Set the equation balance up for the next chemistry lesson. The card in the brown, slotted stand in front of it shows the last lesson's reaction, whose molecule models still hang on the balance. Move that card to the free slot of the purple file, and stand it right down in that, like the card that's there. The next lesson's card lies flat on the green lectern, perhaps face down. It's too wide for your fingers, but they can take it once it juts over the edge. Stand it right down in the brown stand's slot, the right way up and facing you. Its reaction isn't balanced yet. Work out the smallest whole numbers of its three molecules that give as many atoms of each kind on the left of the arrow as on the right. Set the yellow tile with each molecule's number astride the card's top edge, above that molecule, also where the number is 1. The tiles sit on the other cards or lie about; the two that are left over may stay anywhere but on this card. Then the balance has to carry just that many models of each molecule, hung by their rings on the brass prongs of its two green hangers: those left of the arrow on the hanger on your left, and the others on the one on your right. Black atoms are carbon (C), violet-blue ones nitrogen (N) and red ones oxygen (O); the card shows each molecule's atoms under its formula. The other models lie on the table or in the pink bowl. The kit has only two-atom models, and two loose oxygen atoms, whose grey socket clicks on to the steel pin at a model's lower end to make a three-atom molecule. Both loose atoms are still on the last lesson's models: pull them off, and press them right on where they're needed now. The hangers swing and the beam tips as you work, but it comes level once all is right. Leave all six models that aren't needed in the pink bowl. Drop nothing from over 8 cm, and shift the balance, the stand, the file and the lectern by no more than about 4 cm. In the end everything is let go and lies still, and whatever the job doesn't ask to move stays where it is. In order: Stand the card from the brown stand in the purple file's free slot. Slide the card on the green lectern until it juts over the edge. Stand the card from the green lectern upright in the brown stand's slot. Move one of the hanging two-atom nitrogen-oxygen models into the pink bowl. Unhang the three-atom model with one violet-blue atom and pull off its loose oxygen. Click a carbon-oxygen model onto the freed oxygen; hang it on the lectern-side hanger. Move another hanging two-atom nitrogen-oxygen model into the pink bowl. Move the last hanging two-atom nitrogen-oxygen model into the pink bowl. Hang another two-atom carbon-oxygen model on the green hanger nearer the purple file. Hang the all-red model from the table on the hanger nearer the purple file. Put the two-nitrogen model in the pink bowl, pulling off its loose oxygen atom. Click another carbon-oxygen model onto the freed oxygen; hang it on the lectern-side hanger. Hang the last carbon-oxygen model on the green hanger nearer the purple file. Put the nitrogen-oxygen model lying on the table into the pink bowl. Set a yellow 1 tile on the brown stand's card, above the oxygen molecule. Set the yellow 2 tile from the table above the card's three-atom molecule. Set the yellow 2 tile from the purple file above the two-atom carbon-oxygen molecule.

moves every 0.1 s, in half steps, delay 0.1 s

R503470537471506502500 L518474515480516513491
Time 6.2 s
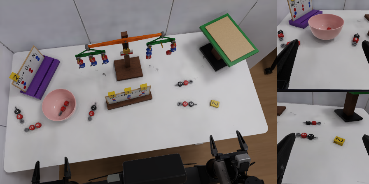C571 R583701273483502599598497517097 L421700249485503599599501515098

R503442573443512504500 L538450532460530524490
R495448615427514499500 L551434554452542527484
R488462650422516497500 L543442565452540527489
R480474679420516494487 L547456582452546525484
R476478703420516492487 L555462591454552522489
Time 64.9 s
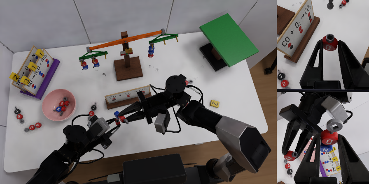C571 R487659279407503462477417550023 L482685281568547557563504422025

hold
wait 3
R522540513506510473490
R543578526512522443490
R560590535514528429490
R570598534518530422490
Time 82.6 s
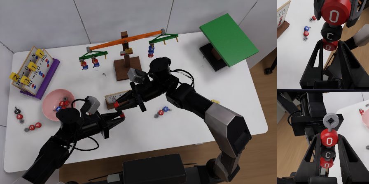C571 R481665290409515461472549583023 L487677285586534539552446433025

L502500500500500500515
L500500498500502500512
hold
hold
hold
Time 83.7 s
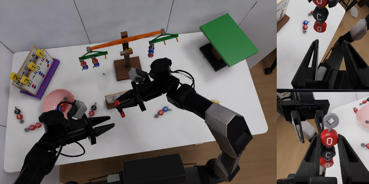C571 R483669295406519471483549586023 L476673279587535536550445433038

R593496582527566494490 L431510595513444524500
R591496580525564492490 L444524619516438529500
R591502580525564492490 L448528618514442528500
R589504580525566492490 L453530614512444528500
R589508580524566489490 L453532614512442528500
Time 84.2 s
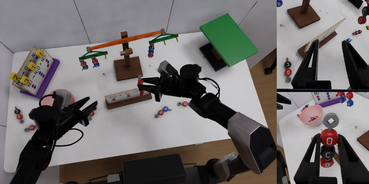C571 R503674317409528531539530587023 L459675301551543574586468460038

R588508578524564489490 L453530614512442528500
R587510580524564489490 L455530615512444528500
R585514579522564489490 L454530619512444530500
R583518579522564489490 L454534619512442530500
R581520581520562489490 L477524573508466517500
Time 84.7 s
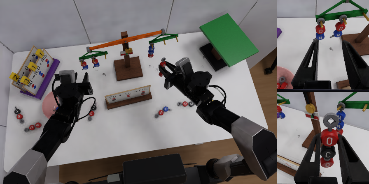C571 R525676337445523580583510554023 L445681330494538592599494509038

R579532582518562488490 L500516528501492504500
R555532577512546490490 L504498501
R528536569505528493490 L500492500
R510524544501512494490 L500496500
R503512521
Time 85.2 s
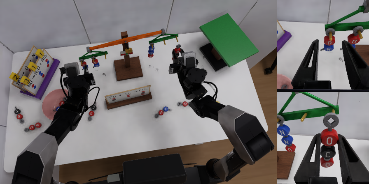C571 R539680354481514597598500519023 L443684336483537591598499519038

R501504504
R502494502
R504494503
R502494502
R504494503
R502494502
R502494502
R502492502
R502494502
R502494502
R502494502
R502494502
R502494502
R502494502
R502496500
R502496500
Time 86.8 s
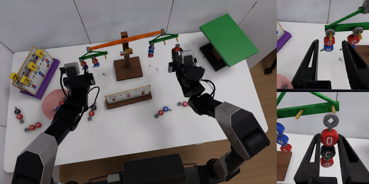C571 R538682355482516597598498518023 L443684336483537592598498519038

R502496500
hold
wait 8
R505504507
R510506512
R508508517
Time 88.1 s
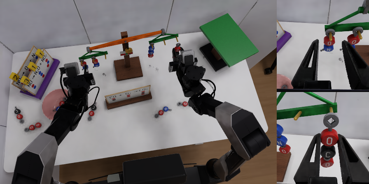C571 R540682356483515597598498518023 L443684336483537592598498519038

R499508518
R495508518
R493514517
R493514517
R493514517
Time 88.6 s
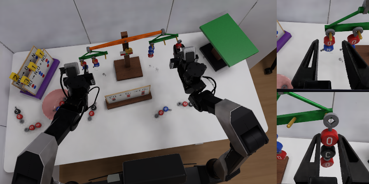C571 R540681359483514598599498517023 L443684336483537592598498519038

R496512512
R497510508
R497508504
R498508502
R498508502
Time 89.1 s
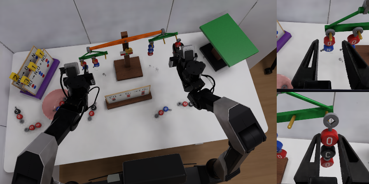C571 R540682361483514598599498517023 L443684336483537592598498519038

R498508502
R498508502
R498508502
R498508502
R498506502
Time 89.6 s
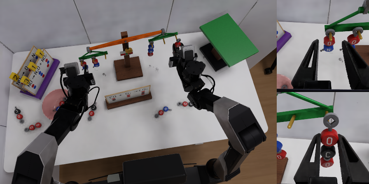C571 R540682361483514598598498517023 L443684336483537592598498519038

R498504502
hold
hold
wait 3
R496504497
R494510497
